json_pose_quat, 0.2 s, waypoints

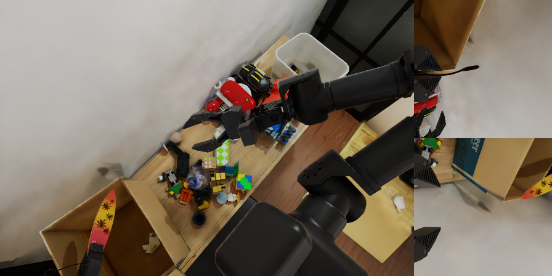R 382 -129 304, 57 68 -46, 78 -27 57, 62. L 325 234 383, 63 -69 -35, -31 -64 71, 7. Camera 168 32 966, 25 -27 -93, -74 -67 0
{"right": {"position": [0.382, -0.129, 0.304], "rotation": [0.046, -0.607, -0.603, -0.516], "gripper": 0.062}, "left": {"position": [0.325, 0.234, 0.383], "rotation": [0.426, 0.820, 0.010, 0.381], "gripper": 0.007}}

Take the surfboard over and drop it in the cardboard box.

{"left": {"position": [0.316, 0.250, 0.356], "rotation": [0.377, 0.839, 0.012, 0.392], "gripper": 0.000}}
